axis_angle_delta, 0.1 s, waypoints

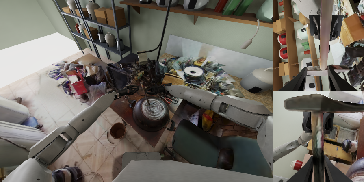R 575 -18 260, -22 98 2, 29 9 -95, 19. L 596 53 284, 26 -96 9, 32 -1 -95, 37. Base. Head 0 54. Camera 159 62 837, 59 0 -80, 0 -100 -1

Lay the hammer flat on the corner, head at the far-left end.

right position: 0.0 0.5 0.4; rotation: 0.97 0.17 0.15 1.0; gripper: 0.0
left position: 0.2 -0.3 0.2; rotation: -0.35 -0.12 0.93 0.4; gripper: 3.8
base: 0.0 0.0 0.0
head: 0.0 -0.7
